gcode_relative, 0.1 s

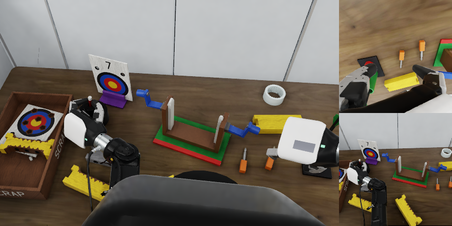R 357 -247 176, 22 -8 -97, 36 93 0, 61, tips -5 99 187, -5 179 181, -14 122 115, -33 124 111, -52 128 109. L 592 282 91, 100 -6 -6, 7 98 20, 10, tips 9 129 175, 7 157 173, 17 123 114, 36 124 110, 55 128 108. Camera -3 21 815, 61 2 -79, 4 -100 0

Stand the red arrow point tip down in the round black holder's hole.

T1 G91 G1 X0.0 Y0.0 Z0.0 A0.0 B0.0 C0.0 S67.7
T2 G91 G1 X0.0 Y0.0 Z0.0 A0.0 B0.0 C0.0 S40.1
T2 M100 (thumb) 0.1 -2.5 1.3
T2 M100 (index) 0.2 2.4 1.1
